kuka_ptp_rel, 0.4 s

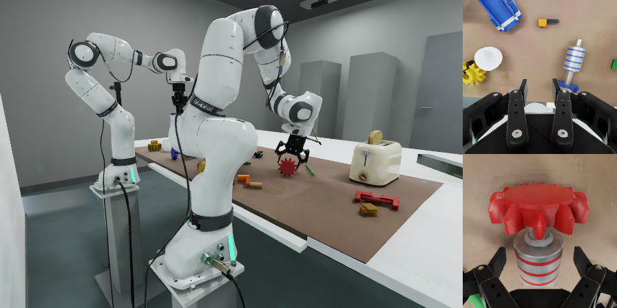R joints 16 14 -7 -122 28 133 138, 546 -247 33, -6 29 -96, -55 79 27, 87. L joints -13 -41 7 -140 4 99 -9, 341 414 272, 0 0 -100, 8 -100 0, 37. Camera -346 -914 327, 62 75 -22, 77 -64 0

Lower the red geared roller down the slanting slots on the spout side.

R: PTP_REL {A1 0.01, A2 0.05, A3 -0.07, A4 0.08, A5 0.02, A6 -0.07, A7 -0.05}
L: GRIP(37.8)
